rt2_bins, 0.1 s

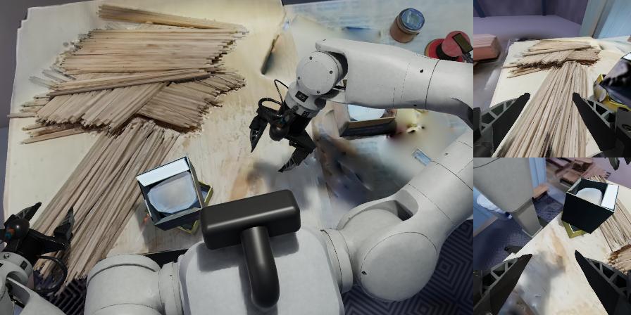R 251 -95 212, -36 45 -82, 79 61 -1, 82. L 250 413 164, 76 -28 -59, -34 -94 0, 82. Camera -2 29 1095, 29 -6 -95, -21 -98 0

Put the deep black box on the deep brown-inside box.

0 128 137 129 125 125 141 0 128 128 128 128 128 128 0
